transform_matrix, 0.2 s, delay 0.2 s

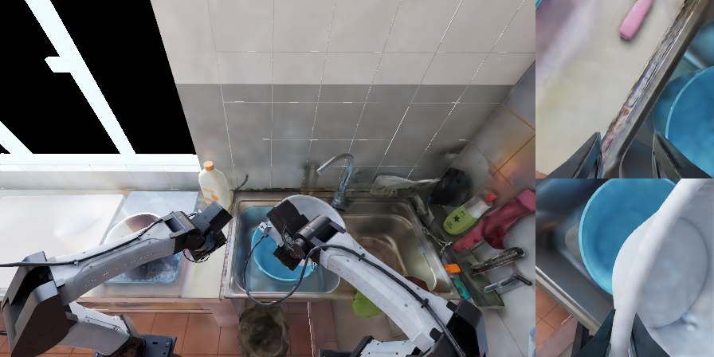R 249 -107 340, 36 12 -93, 77 -59 22, 9. L 278 134 287, 39 3 -92, 58 -78 23, 37. Camera -54 -65 964, 68 5 -73, 7 -100 0
right matrix: 0.524 0.774 0.356 0.249 0.796 -0.593 0.120 -0.107 0.304 0.221 -0.927 0.340; gripper: 0.009
left matrix: 0.714 0.580 0.393 0.278 0.622 -0.782 0.025 0.134 0.322 0.227 -0.919 0.287; gripper: 0.037

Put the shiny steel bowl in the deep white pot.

right matrix: 0.588 0.710 0.387 0.262 0.788 -0.612 -0.073 -0.071 0.185 0.348 -0.919 0.323; gripper: 0.000
left matrix: 0.782 0.524 0.339 0.250 0.570 -0.821 -0.046 0.254 0.254 0.229 -0.940 0.334; gripper: 0.043
